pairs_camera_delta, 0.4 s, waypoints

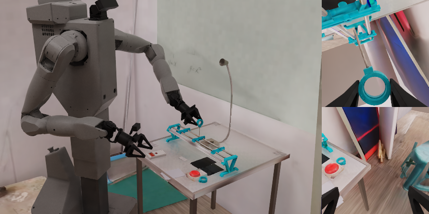R -66 205 1625, 88 46 -16, -34 34 -88, 89. L 211 84 1969, 63 61 -48, 78 -50 38, 39. Camera 950, 0 -94 -34

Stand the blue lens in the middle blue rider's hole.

R: position x=-2 y=+2 z=-2 | L: position x=-2 y=+13 z=+4 rotation rx=-0.1 ry=+0.0 rz=+0.4 grip=-6
